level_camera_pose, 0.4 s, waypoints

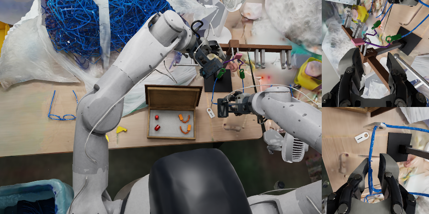R 273 998 373, -43 85 32, -2 -36 93, 17. L 202 822 474, 77 64 -5, -62 72 -31, 44. Camera 1144, 0 94 34, 100 0 0
R568749343457585532498464593017 L551705368577564495438572469044

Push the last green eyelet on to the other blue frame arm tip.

R568750346458585532498464593000 L551705368577564495438572469045
